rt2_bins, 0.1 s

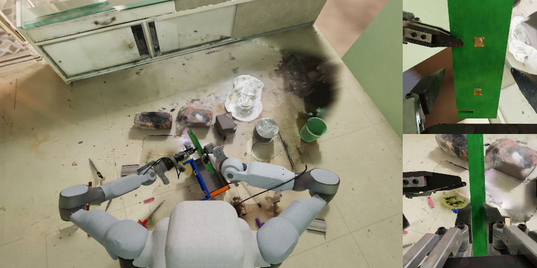R 448 -10 356, 52 42 -75, 55 -83 -8, 15. L 473 32 348, 55 -83 -8, 35 31 -88, 85. Camera 46 15 1509, 41 -2 -91, 0 -100 2

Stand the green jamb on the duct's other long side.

0 128 128 128 128 128 128 255 126 131 128 128 128 128 39
